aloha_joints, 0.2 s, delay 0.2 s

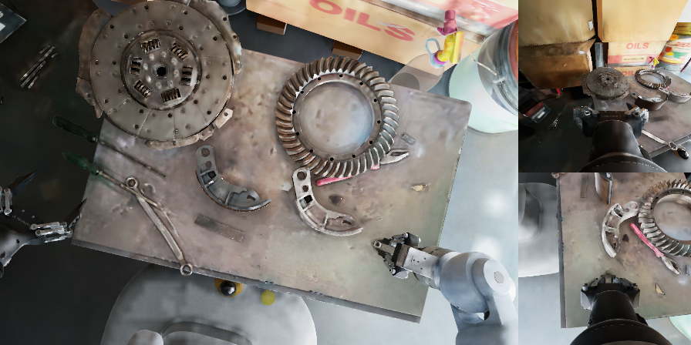R joints -56 24 1 100 -5 -20 -60, 327 -322 14, 4 26 -97, 99 -11 1, 16. L joints 108 -78 -72 -136 -16 33 41, 300 326 212, 79 -22 -58, -27 -96 0, 104. Camera 362 -36 995, 6 2 -100, 25 -97 -1
[1.893, -1.369, -1.256, -2.373, -0.274, 0.579, 0.714, 1.00, -0.972, 0.426, 0.012, 1.753, -0.095, -0.347, -1.046, 0.15]

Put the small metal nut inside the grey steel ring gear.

[1.893, -1.369, -1.256, -2.373, -0.274, 0.579, 0.714, 1.00, -0.977, 0.384, 0.034, 1.795, -0.059, -0.369, -1.062, 0.00]
